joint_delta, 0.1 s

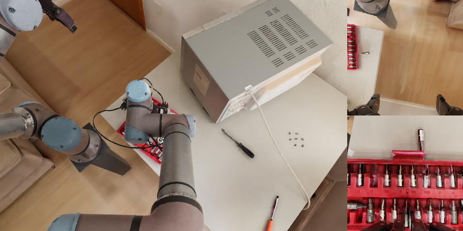R joints 137 -68 110 -132 -89 125, 281 190 34, 0 0 -100, 98 20 0, 9. L joints 110 -120 107 -87 -91 8, 250 533 374, 18 4 -98, -22 97 0, 88. Camera 160 -116 928, 24 26 -93, 74 -67 0

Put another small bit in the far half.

R501501499501500501493 L500500500500500500499
